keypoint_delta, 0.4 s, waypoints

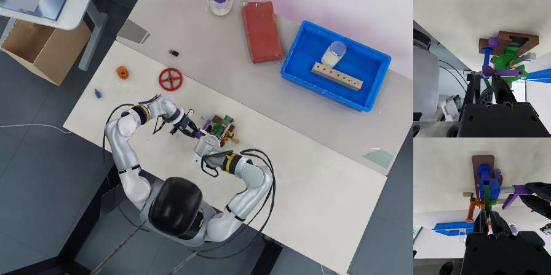R 31 1320 232, 20 91 35, -85 -2 53, 7. L -45 1355 256, 58 67 -45, 51 12 85, 18. Camera 1468, 0 98 17, 100 0 0

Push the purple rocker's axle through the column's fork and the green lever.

R500500500494499504505500497 L503500500492497485511501515
